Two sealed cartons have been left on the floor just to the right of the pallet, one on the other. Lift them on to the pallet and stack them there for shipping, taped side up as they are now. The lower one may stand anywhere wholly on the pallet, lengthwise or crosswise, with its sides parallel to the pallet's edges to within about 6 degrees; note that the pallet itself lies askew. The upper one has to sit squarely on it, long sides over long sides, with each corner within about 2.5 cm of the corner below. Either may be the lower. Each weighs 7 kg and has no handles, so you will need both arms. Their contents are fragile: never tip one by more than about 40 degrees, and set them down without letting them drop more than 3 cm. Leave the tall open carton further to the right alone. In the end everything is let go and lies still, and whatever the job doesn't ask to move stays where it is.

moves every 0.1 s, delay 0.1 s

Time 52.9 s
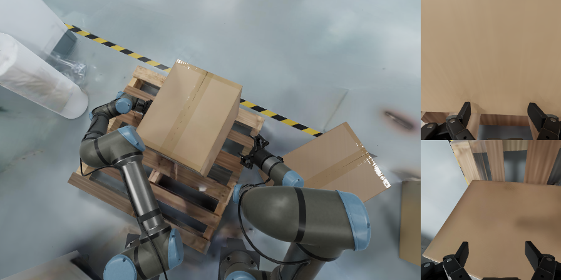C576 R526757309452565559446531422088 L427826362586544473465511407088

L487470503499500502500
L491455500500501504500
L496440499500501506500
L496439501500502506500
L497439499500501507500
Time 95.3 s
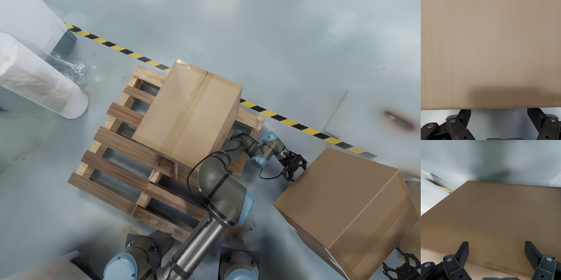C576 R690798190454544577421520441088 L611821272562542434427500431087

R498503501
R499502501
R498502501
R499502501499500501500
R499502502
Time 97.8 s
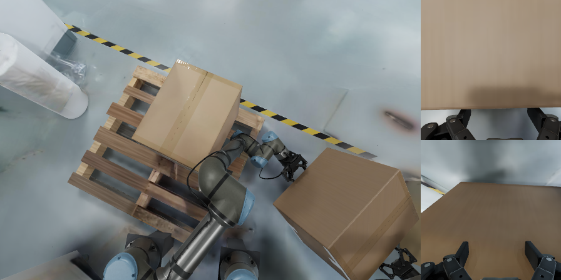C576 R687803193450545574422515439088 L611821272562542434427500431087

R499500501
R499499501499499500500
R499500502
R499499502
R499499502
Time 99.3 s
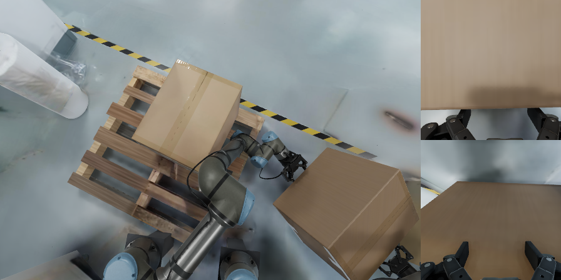C576 R684803195449545573423513438088 L611821272562542434427500431087

R499497502
R499497502
R500498501
R499497501
R500500500
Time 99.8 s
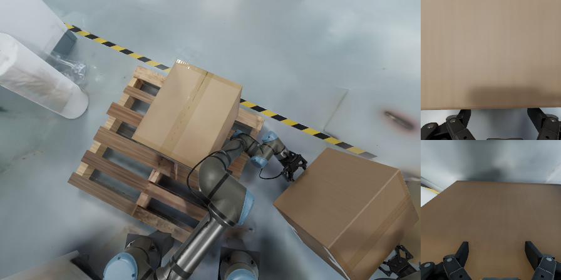C576 R684803195449545573423513438088 L611821272562543435427500431087

hold
R501501500
hold
hold
hold
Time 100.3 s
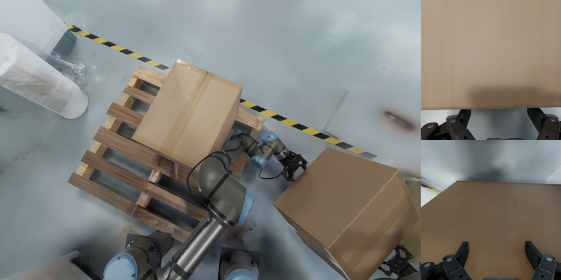C576 R684803195449545573423513438088 L611821272563542435428500431087

hold
L500501500501498500500
L500501499503495499500
L500501499504493499500
L500499500504493499500
L501498500502496499500
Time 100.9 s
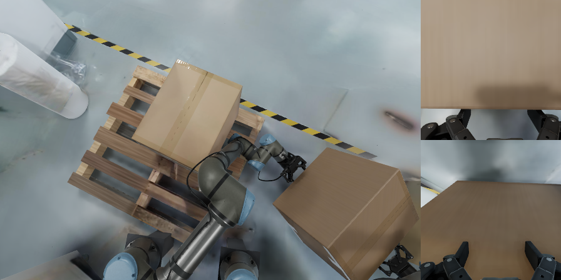C576 R684803195449545573423513438088 L611821272567544440432504427088

R500499500 L501498499
R500499501 L501498499
L501498499
L501498499
L501497499
R500498501 L502497499
R500498501 L502497499
R500498501 L502498499
R500498501 L502498499
R500498501 L502498499
R500498501 L502498499
R500498501 L502498499
R500498501 L502498499
R500498501 L502498499
R500498501 L502497498
R500497501 L502497498
R500497502 L502497498500501499500
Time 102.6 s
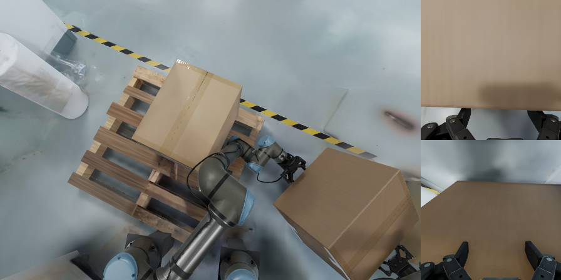C576 R684803195449545573423513438088 L611821272569544442434505425088

R500496502 L503497497
R500496502 L503496497
R501496502 L503496497
R501496502 L503496497
R501496502 L503496497
R501496502 L503496497
R501496502 L503496497
R501496502 L503496497
R501496502 L503496497
R501496502 L503496497
R501496502 L503496497
R500495502 L504494497
R500495503 L505491497
R500491503 L505488497
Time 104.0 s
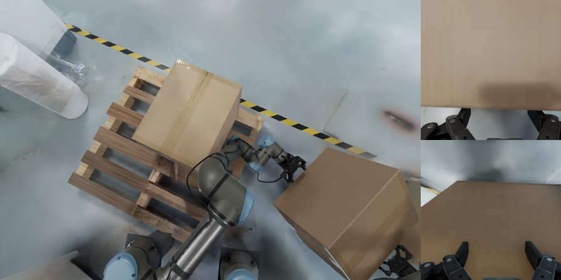C576 R684803195449546573423513438088 L611821272568544442434505425088

R501487503 L505484496500501498500
R502483503 L506480496
R502482503 L507478496
R502482503 L507478497
R502482502 L506479496
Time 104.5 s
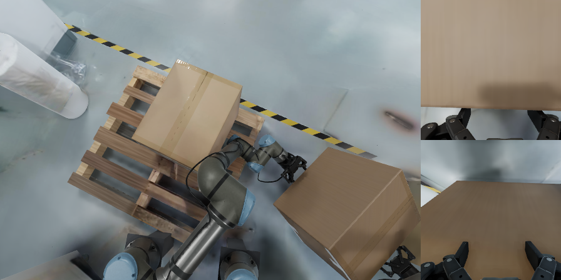C576 R684799195449546573423513438088 L611818271568544442433505426088

R502483502 L507480496
R502483502 L507480496
R502483502 L506480496
R501483502 L506480496
R502483502 L506480496
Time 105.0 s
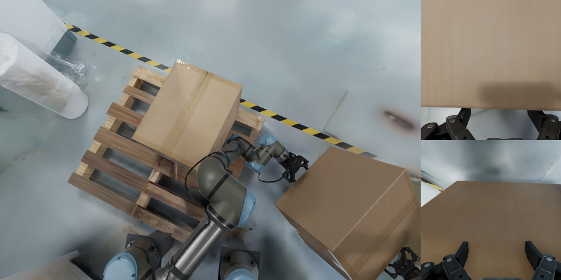C576 R684794195449546573423513438088 L611813271568544442434505425088

R502482502 L507480496
R502485502 L506483496
R502485502 L506483495
R501485502 L506483495
R501483502 L506481496
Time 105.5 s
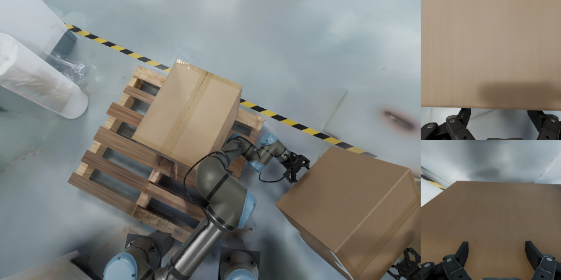C576 R685790195449546573423513438088 L611808271568544442434505425088

R502482502 L507480496
R502483502 L506480496
R502482502 L507480496
R502482502 L506480495
R502482502 L506480495499500498500
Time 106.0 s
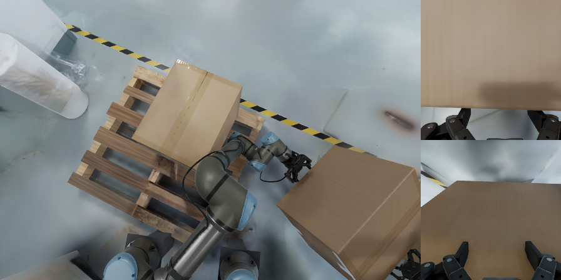C576 R685785195449546573423513438088 L612804271568544442434505425088

R501483502 L506480495
R501483502 L507480496
R501483502 L507478497
R502482502 L507477496
R501485502 L506481496
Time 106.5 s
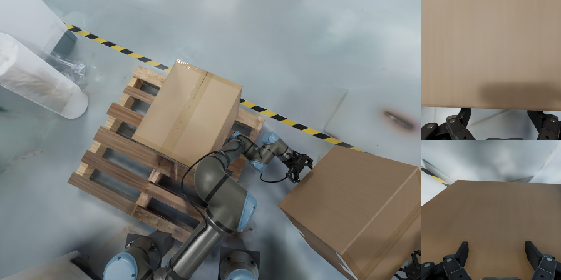C576 R685781195449546573423513438088 L612800271569543442434505425088

R501485502 L506481496
R501485502500500499500 L506481496
R501483502 L506480496
R502482502 L506479496
R502482502 L506479496
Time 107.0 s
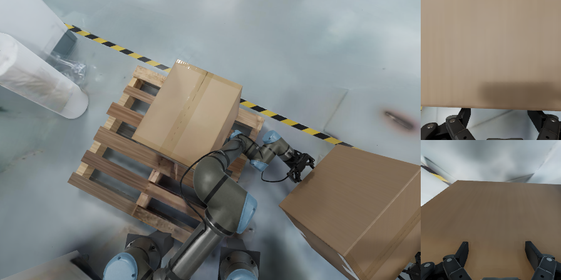C576 R686776195449546573423514438088 L612795271569543442434505425088

R501483503 L506480496
R501482503 L506480496
R501483503 L505480496
R501483503 L505479495
R501483503 L505479496
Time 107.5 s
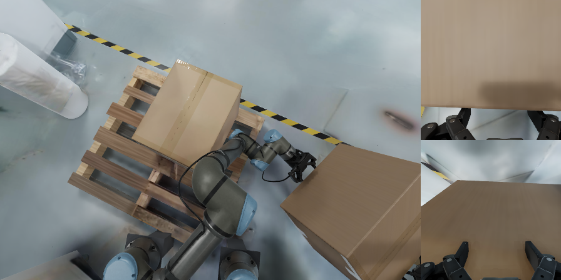C576 R686771195449546573423514438088 L613791271569543442434505425088

R501482503 L506479496
R502481503 L506477496
R501485503 L506482496
R501485503 L505482496
R501484503 L505481496
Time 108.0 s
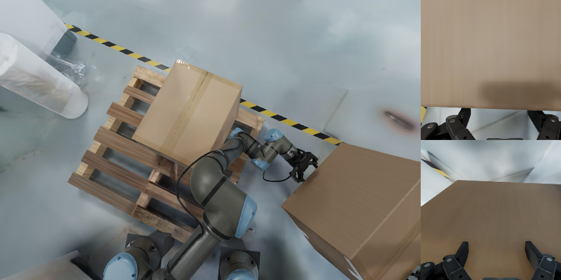C576 R686767195449546573423513437088 L613786271569543442434505425088

R500482503 L505479496
R500482503 L505479497500501497500
R500482504 L505479497
R500483504 L505479497
R500482504 L504479497
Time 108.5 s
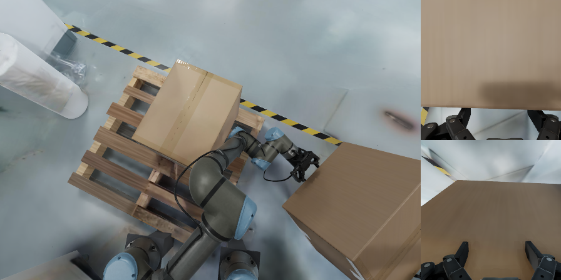C576 R686762195449546573423514437088 L613781271569543442434505425088

R500482504 L504479497
R500482504499500500500 L504479497
R500482504 L505479497
R500482504 L504479497
R500483504 L504479497
